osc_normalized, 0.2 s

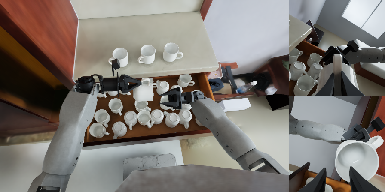R 406 -52 296, -12 91 40, 94 -2 33, 33. L 463 45 364, 1 -100 -9, -86 -6 51, 9. Base. Head -6 66. Camera 166 53 897, 40 -4 -92, -10 -99 0

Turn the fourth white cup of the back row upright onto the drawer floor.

[-0.001, 0.003, 0.000, 0.000, 0.000, 0.000, 0.25, 0.000, 0.000, 0.007, 0.000, 0.000, 0.000, 1.00, 0.000, 0.000, 0.000, 0.000, 0.000]
